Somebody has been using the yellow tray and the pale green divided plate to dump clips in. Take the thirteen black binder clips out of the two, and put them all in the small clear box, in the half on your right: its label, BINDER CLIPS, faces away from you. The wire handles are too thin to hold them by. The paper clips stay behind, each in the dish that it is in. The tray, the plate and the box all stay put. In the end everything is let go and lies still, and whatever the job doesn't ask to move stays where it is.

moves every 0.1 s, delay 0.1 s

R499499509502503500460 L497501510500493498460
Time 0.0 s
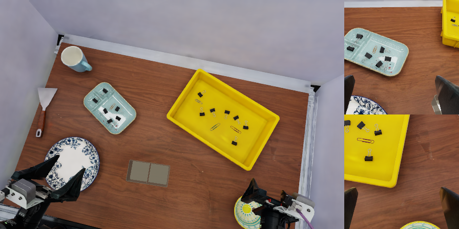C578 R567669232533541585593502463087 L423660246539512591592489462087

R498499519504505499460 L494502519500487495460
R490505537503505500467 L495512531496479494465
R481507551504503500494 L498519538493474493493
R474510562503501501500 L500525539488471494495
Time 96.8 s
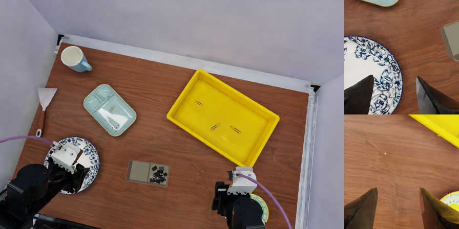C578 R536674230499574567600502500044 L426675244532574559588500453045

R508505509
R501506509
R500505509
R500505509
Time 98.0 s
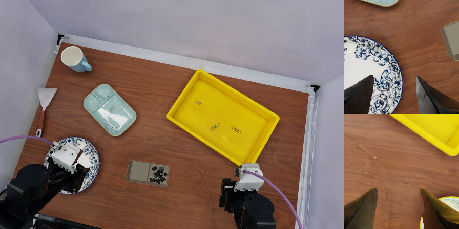C578 R540675232498574567600500502044 L426675244532574559588500453045

hold
hold
hold
hold
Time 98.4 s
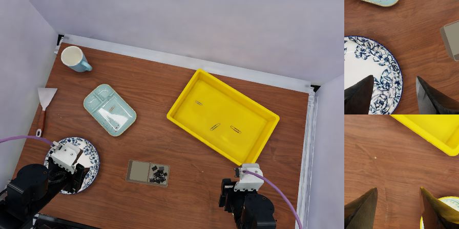C578 R540675232498574567600500502044 L426675244532574559588500453045

hold
hold
hold
hold
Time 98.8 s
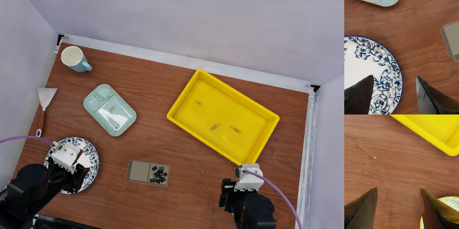C578 R540675232498574567600500502044 L426675244532574559588500453045

hold
hold
hold
hold
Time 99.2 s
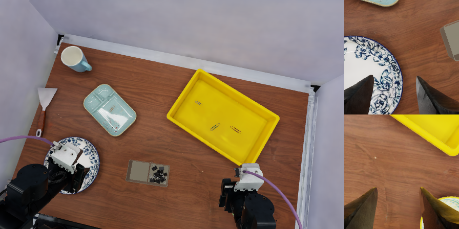C578 R540675232498574567600500502044 L426675244532574559588500453045

done
